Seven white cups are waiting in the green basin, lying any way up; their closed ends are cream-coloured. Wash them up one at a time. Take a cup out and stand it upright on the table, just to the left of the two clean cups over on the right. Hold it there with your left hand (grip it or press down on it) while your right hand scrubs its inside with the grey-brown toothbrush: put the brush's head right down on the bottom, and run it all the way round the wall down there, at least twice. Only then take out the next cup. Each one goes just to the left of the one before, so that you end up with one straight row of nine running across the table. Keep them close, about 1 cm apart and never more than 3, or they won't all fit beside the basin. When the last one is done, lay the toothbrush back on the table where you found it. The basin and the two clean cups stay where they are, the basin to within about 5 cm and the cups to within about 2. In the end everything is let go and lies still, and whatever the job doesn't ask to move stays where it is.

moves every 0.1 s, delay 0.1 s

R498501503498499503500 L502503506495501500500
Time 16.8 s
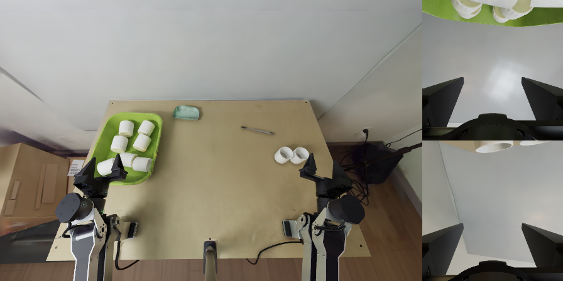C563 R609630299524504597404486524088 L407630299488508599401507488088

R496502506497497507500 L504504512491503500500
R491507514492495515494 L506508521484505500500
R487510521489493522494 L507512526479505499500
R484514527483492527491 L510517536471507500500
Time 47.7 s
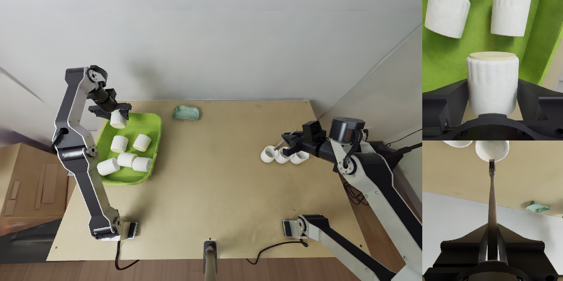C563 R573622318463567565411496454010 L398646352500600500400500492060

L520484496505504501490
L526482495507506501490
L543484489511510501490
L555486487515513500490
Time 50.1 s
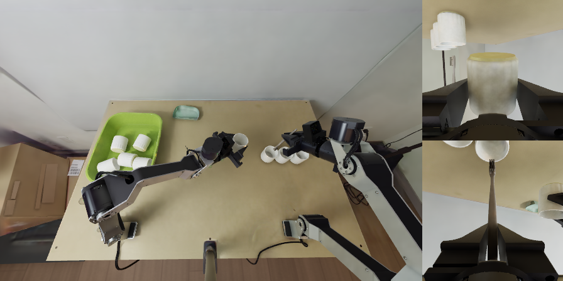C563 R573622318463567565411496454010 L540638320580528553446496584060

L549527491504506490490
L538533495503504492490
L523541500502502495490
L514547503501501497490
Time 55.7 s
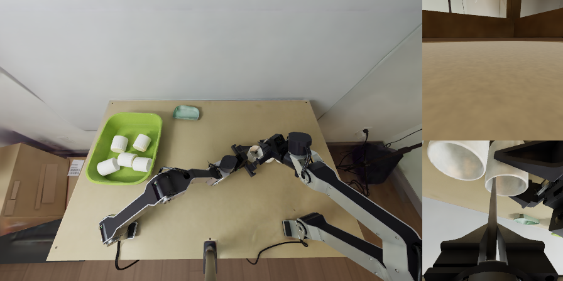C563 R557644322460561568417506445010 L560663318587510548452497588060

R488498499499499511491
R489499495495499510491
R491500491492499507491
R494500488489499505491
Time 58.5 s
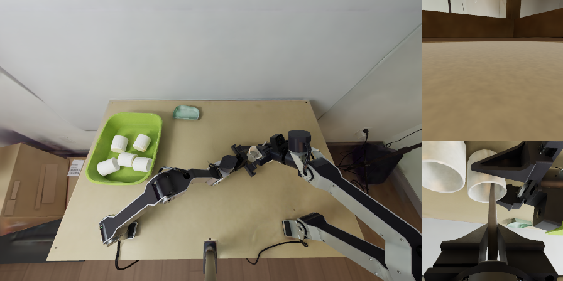C563 R555644316456570557417492446010 L560663318587510548452497588060

R500460507507499500491
R500453505506499500491
R500453504505500500491
R500459503503500500491
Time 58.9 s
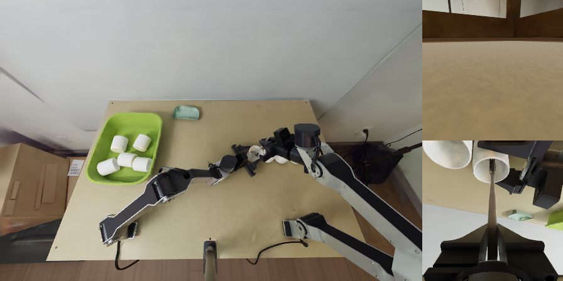C563 R556633318457568559417495445010 L560663318587510548452497588060

R500471502 L500498500500500500514
R500479502 L500497500500500500513
R500489501 L500498500500500500511
R500493500
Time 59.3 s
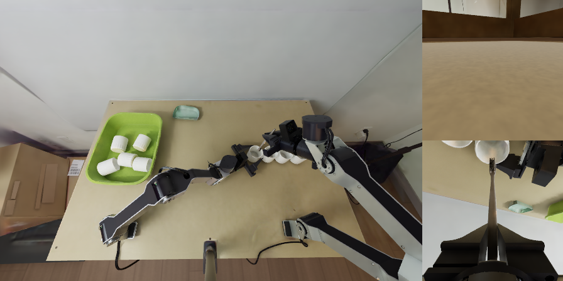C563 R556624318457567561416496445010 L560663318587510548452497588071

R500496500
R500496500
R500496500
R500496500
R500497500
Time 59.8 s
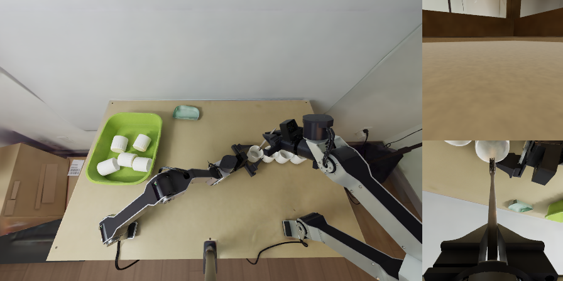C563 R556623318457567561417496445010 L560662318587510548452497588071

hold
hold
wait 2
L495495497
L490490494
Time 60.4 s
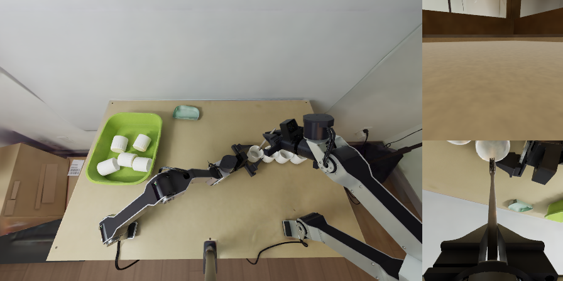C563 R556622319457567561417497445010 L560662318587510548452497588071

L480482490
L473476488500499500500
L460476493498497505500
L449477499496495509500
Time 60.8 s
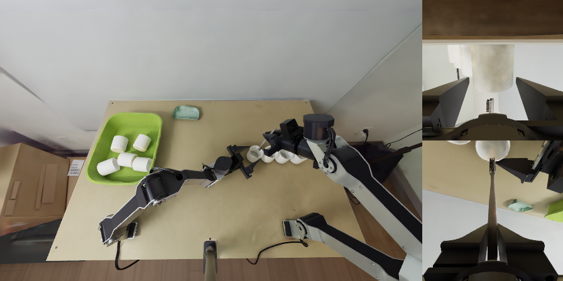C563 R556622319457567561417497445010 L552658314587513548452497588071

L437478506495493513500
L429478510494491515500
L424478511493490516500
L423478511492489516500
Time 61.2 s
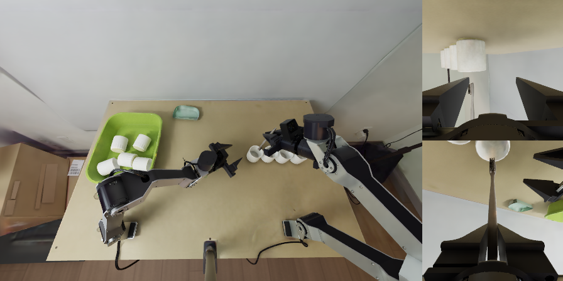C563 R556622319457567561417497445010 L529653315578535553446495584071

L422480512491488516500
L423482512491487515500
L423485512490486514500
L422488512489486515500
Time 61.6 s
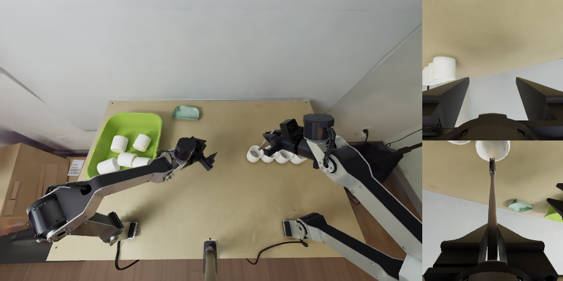C563 R556622319457567561417497445010 L500650319558559556435493576071

L422490512488485514500
L423490512488483513500
L425490513487482512500
L424493513485482511500
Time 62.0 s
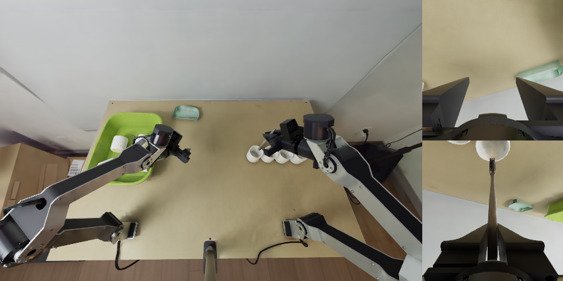C563 R556622319457567561417497445010 L471649322533580551422492563071

L424495514484481510500
L423497513483480509500
L424499513482480508500
L424502512480479506500
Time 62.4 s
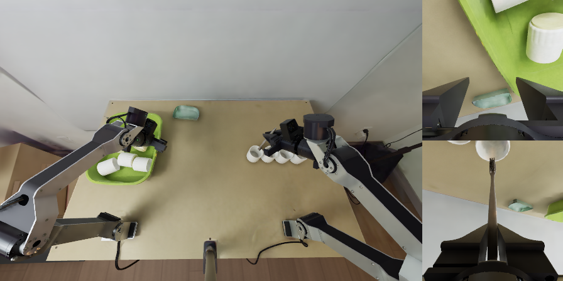C563 R556622319457567561417497445010 L442647325510593536410493543071

L424504512479479504500
L423505513479479503500
L430507512480481501500
L436509511482484500500
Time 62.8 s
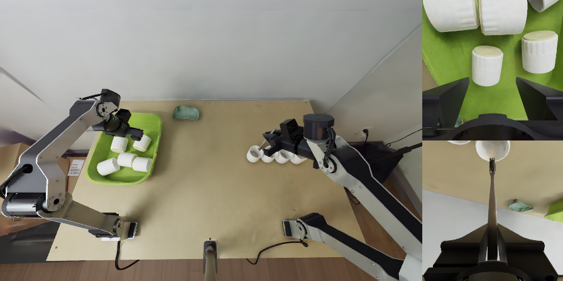C563 R556622319457567561417497445010 L413646329499599511402497518071

L450513509486488499500
L460516508489491499500
L473516505492494499500
L481514504494496500500
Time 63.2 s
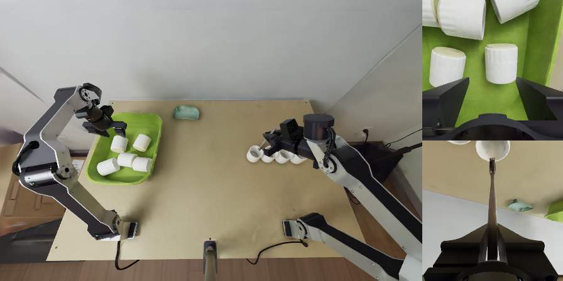C563 R556622319457567561417497445010 L396649331500600494400501503071

L490509502496498500500
L495505501
L497502500
L497502500
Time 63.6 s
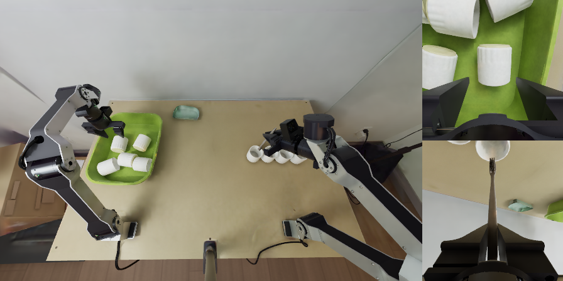C563 R556622319457567561417497445010 L393652332501600490400501501071

L497502500
L497501500
L498501500
hold
hold
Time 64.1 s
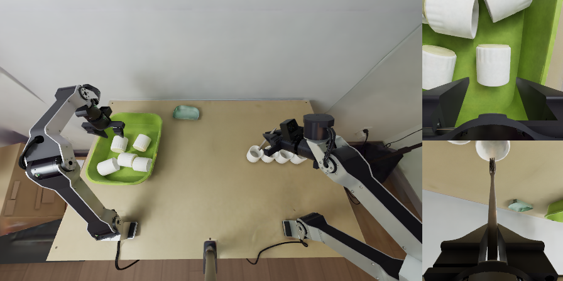C563 R556622319457567561417497445010 L393652332501599490400501501071

hold
L499508500
L499516499
L500529498
L501539495
L501534494
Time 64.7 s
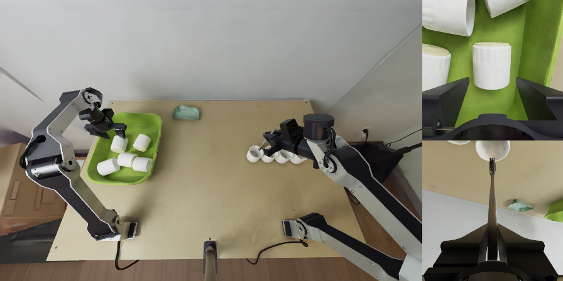C563 R556622319457567561417497445010 L392659333500600492400501501071

L501525494
L500513497500500500460
L500505498500500500460
L500501499500500500460
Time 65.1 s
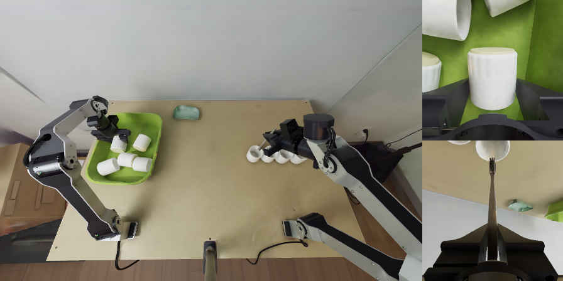C563 R556622319457567561417497445010 L392667332501600491400501501061

L500501499500500500460
L500501499500500500460
L500495499
L500488499
L502471499
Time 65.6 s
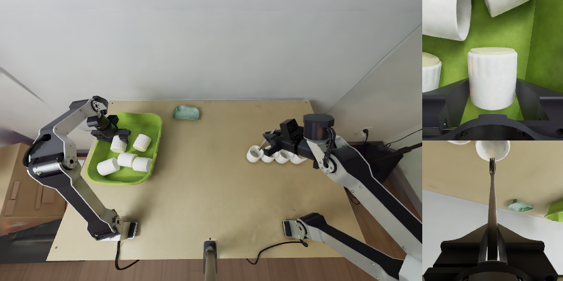C563 R556622319457567561417497445010 L392667331501599490400501501061

L504457500500501500490
L507450504502502501490
L509452505503503501490
L510465504503503501490
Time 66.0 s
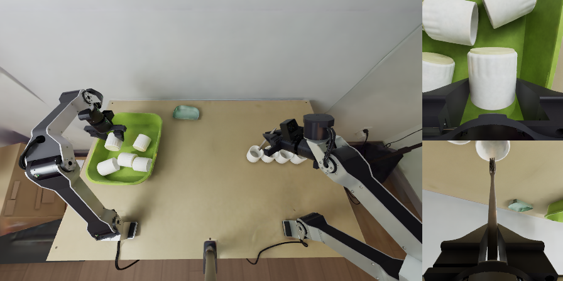C563 R556622319457567561417497445010 L394654330501599487400501502061

L507475503503502500490
L504486501
L503492501
L503495501
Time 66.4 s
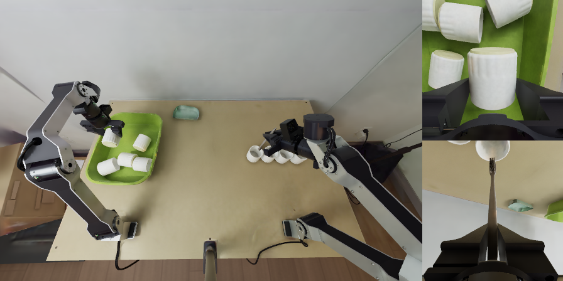C563 R556622319457567561417497445010 L395647330501599489400501504061

L502496501
L502496501
L502496501
L502496501
L502497501
hold
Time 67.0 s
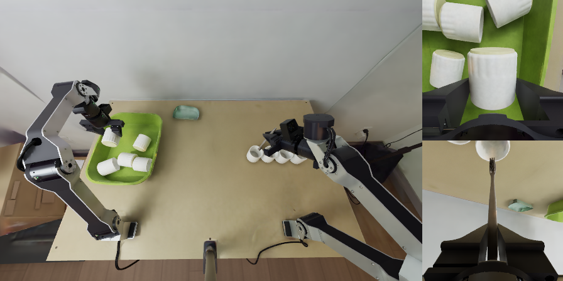C563 R556622318457567561417497445010 L396646331500599489400501504061

hold
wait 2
L504495499501501500490
L508490499502502501490
L517486498505504501490
